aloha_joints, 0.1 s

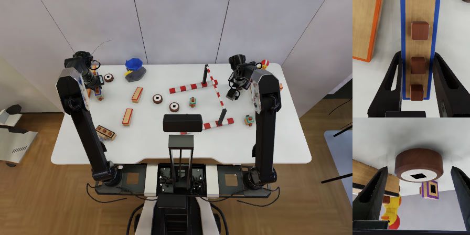R joints 9 133 -99 34 -19 -141, 484 -307 23, 41 -27 -87, 56 83 1, 73. L joints 15 130 -107 51 1 -4, 433 455 46, 25 10 -96, 33 -94 -1, 31. Camera -173 1 859, 47 3 -88, 3 -100 -2
[0.261, 2.266, -1.871, 0.892, 0.020, -0.069, 0.33, 0.165, 2.321, -1.722, 0.590, -0.337, -2.456, 0.76]

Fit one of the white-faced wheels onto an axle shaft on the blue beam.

[0.261, 2.266, -1.871, 0.892, 0.020, -0.069, 0.00, 0.160, 2.330, -1.717, 0.581, -0.338, -2.462, 0.34]
